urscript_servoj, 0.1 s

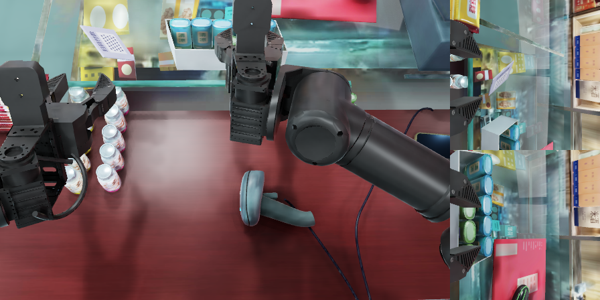R joints -60 -30 63 -101 -96 25 -74, 621 -59 210, 82 -1 -58, -2 -100 0, 55. L joints 95 106 85 -136 107 8 63, 518 209 230, 82 0 -57, 0 -100 0, 56. Camera 149 2 868, 37 -3 -93, -1 -100 2
servoj([-1.0515, -0.5178, 1.0996, -1.7694, -1.6694, 0.4292, -1.2860]) # right
rq_move(125) # right
servoj([1.6567, 1.8466, 1.4893, -2.3664, 1.8753, 0.1421, 1.1006]) # left
rq_move(123) # left

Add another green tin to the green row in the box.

servoj([-1.0170, -0.6235, 1.0712, -1.8851, -1.6998, 0.4275, -1.3031]) # right
rq_move(123) # right
rq_move(122) # left
